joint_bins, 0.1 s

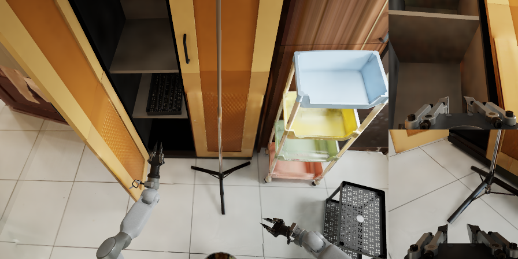R joints -13 3 -54 113 56 -4 -18, 400 -210 337, 45 65 -61, 82 -57 0, 28. L joints 18 -38 31 -70 -60 -46 -11, 733 351 579, 89 -12 45, -14 -99 0, 21. Camera -6 -2 1839, 55 11 -83, 7 -99 -9

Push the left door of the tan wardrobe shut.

128 128 128 128 128 128 128 76 155 135 101 117 126 128 141 0
